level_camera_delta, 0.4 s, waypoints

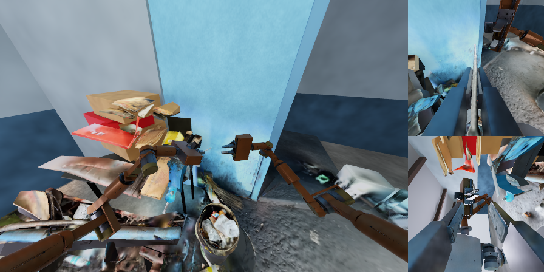R 113 383 525, -99 0 -17, 0 100 0, 30. L -10 378 494, 72 44 54, 61 0 -80, 4. Base. Camera 739, 0 49 87, 100 0 0

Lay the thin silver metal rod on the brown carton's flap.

R502495501500500500501 L481497512500489500497 B500500500
